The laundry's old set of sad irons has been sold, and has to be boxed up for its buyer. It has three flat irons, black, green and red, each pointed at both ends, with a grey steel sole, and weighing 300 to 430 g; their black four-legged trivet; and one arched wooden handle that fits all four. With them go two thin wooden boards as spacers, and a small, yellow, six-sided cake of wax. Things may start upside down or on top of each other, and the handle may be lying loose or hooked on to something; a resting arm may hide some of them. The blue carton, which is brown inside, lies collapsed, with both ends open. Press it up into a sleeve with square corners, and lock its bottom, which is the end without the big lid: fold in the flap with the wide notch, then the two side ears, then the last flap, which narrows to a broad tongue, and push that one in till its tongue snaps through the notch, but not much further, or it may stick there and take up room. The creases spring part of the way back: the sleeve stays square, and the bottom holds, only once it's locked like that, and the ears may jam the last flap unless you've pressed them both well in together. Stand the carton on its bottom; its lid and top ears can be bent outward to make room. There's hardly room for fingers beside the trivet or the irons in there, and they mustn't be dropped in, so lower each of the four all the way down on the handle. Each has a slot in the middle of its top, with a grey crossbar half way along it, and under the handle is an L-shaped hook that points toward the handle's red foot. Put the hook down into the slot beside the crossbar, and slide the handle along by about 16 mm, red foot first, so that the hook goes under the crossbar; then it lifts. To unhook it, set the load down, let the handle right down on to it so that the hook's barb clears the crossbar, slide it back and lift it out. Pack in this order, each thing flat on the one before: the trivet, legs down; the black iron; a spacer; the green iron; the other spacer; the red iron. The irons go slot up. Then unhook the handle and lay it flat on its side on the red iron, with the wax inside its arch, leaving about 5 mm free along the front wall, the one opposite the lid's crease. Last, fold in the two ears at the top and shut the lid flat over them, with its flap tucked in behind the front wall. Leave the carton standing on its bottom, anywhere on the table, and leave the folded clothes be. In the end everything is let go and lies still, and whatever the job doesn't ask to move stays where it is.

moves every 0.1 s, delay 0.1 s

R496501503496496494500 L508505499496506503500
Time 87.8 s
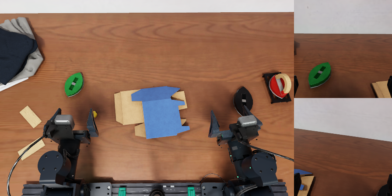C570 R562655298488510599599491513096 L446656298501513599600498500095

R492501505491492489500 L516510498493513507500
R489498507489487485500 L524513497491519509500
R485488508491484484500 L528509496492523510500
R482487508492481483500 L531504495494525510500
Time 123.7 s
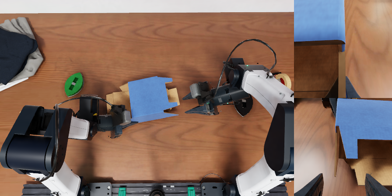C570 R532672307415552490488500599046 L492694297592536512514498401002

R498482517501499497519 L499504500500501499499
R496482518500500497509 L499506500
R497490510 L499506500
R497494508498500497522 L500507498
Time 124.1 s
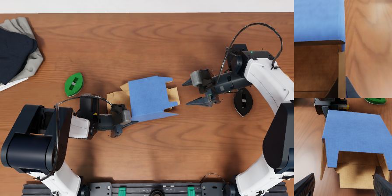C570 R532664313416553491487496599065 L492693297593535512513498401002

R497495508497500498522 L500506498
R496494509497500498510 L499505498
R496495508497501498500 L499505498
R497496506498501498500 L499505498
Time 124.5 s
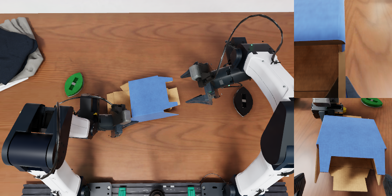C570 R530661317416553491487496599086 L492694297593535511513498401002

R497497505497501498500 L500504498
R497497505497501498500 L500503498
R497498505497501498500 L500501499
R497498505497501498500 L499501499
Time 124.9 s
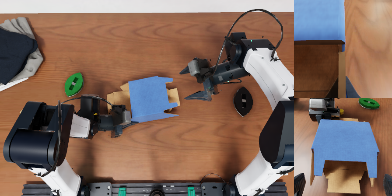C570 R529659319416553491487496599086 L492695297593535511513498401002

R498500503497501498500
R499502501497500498500
R500503499497500498500
R500503500498500498500
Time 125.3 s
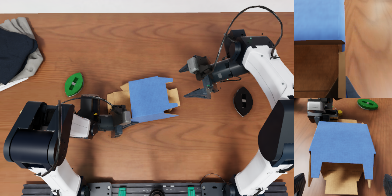C570 R529658320416553491487497599086 L492695297593535511512498401002

R500503500
R500503499
R500503499
R501502499
R501502500
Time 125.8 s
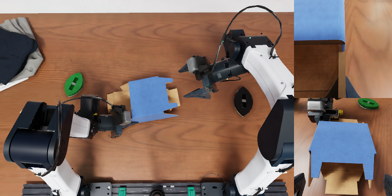C570 R529658320416554490487498599086 L492695297593535511512498401002

hold
hold
hold
hold
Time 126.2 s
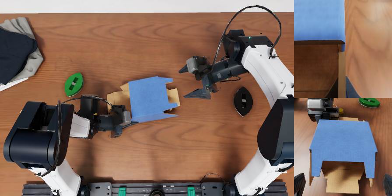C570 R529659320417555490487499599086 L492695297593535511512498401002

hold
R492509492498499500500
R484519484495497500500
R482524478493497499500
R484530484494499500500
R487533493496502500500
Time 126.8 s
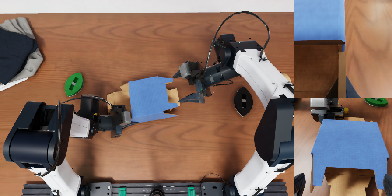C570 R524664317418555486484501599086 L492695297593535511512498401002

R492533497496503500500
R496534497494504500500
R496533493495502500500
R493531488495501500500
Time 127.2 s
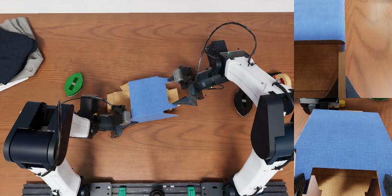C570 R521673318417555489486499599086 L492695297593535511513498401002

R487528485496499500500
R483526484495499500500
R478522485495499500500
R476518485495499500500
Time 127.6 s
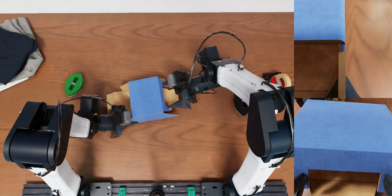C570 R516680318417555489485496599086 L492695297593536511513498401002

R483513491495501500500
R490510494495503499500 L502499498
R508506502496505500493 L502499498
R523502508497506500493 L502499498
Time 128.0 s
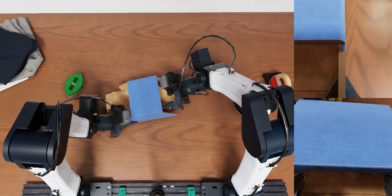C570 R511683318417555491486496599085 L491695297593536512514498401002

R532499513499506501500 L502499498
R539498519501504501495 L502499499
R540496521504500502495 L502500499
R529496516507498502500
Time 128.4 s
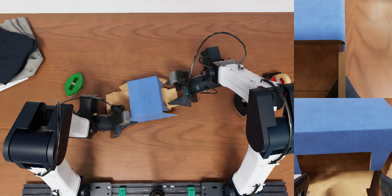C570 R521683322418556492493504600077 L492695297593535511513498401002

R519500523509495503500
R512501529508494503500
R507502520506494503500
R506501505503496503500
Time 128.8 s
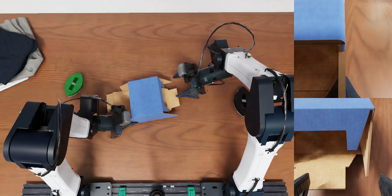C570 R527684329418556491490502599076 L492695297593535511513498401002

R496501493501496502500
R487504489501496502500
R481509490501497502500
R475512487499498502500
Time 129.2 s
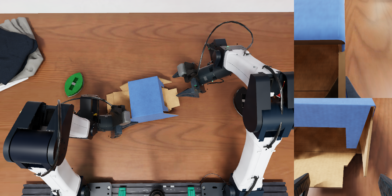C570 R526685329418556488486500599076 L492695297593535511513498401002

R482508492498501502500
R491503498497503502500
R499500488496503502500
R501499475495502502500
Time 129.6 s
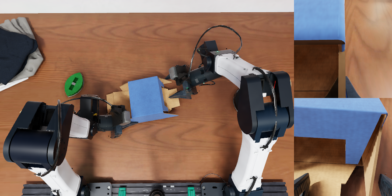C570 R520688328418556489485498599076 L492695297593535511513498401002

R500497466496501502500
R497489468
R489489471501499502500
R481491472500497502500 L499500502
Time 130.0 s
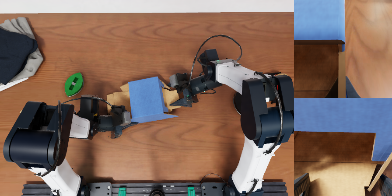C570 R521690321418557489487501599076 L492695296593535511512497401002

R480492481500498503500 L498501503
R485491491501500504500 L499501503
R504487504501504504500 L499500503
R520482511502505503500 L499499502
